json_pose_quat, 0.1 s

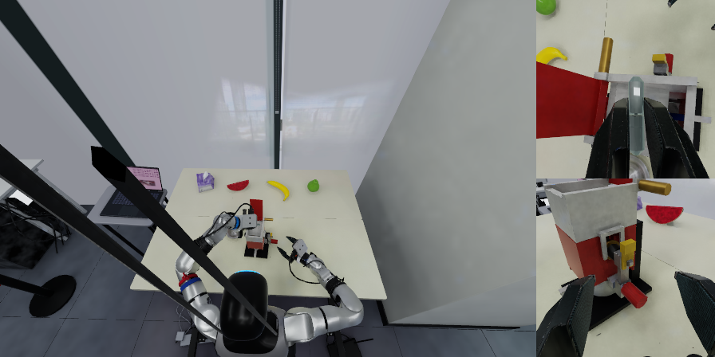R 312 -109 141, 65 75 -12, 75 -66 1, 60. L 356 17 226, 32 -62 -71, -93 -4 -38, 10. Camera -76 -66 1005, 67 3 -74, 1 -100 -3
{"right": {"position": [0.312, -0.109, 0.141], "rotation": [0.273, -0.681, -0.312, -0.604], "gripper": 0.060}, "left": {"position": [0.356, 0.017, 0.226], "rotation": [0.100, 0.623, -0.685, 0.365], "gripper": 0.010}}

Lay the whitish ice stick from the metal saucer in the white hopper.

{"left": {"position": [0.357, 0.015, 0.207], "rotation": [0.085, 0.592, -0.733, 0.323], "gripper": 0.005}}
